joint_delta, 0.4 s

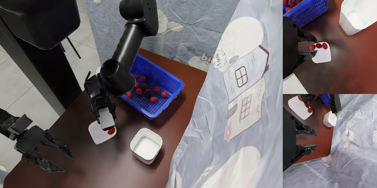R joints 66 -22 -1 -116 -10 -7 -9, 160 -300 184, 78 0 -63, 10 -99 12, 40. L joints -33 9 -92 -79 99 45 63, 136 -58 53, -1 1 -100, -65 -76 0, 35. Camera 453 -306 803, -27 50 -82, 88 48 0

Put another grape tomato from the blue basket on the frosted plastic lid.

R500500500500500500500499 L471665562236591636597505
